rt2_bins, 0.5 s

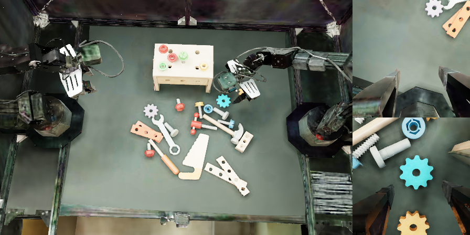R 111 -159 53, -20 34 -92, 86 51 1, 60. L 65 289 220, 14 -39 -91, -94 -33 0, 49. Camera -320 25 1050, 32 1 -95, 4 -100 1

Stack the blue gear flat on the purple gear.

0 128 128 127 128 128 128 0 126 132 129 128 128 129 47
